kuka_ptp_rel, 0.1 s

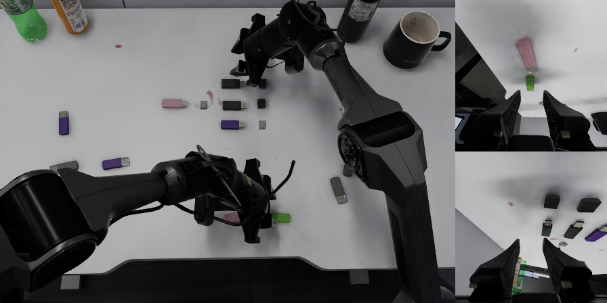R joints 21 148 -127 26 57 101, 519 -40 52, 19 47 -86, -98 9 -17, 41. L joints -54 117 -68 -40 26 -108, 204 -93 45, -2 -50 -87, 100 -3 -1, 42. Camera 0 -1 852, 37 -2 -93, 0 -100 2

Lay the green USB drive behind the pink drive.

R: PTP_REL {A1 -0.02, A2 0.09, A3 -0.21, A4 0.01, A5 0.27, A6 -0.19}
R: GRIP(41.5)
L: PTP_REL {A1 0.00, A2 0.37, A3 0.11, A4 -0.68, A5 -0.37, A6 0.75}
L: GRIP(42.5)
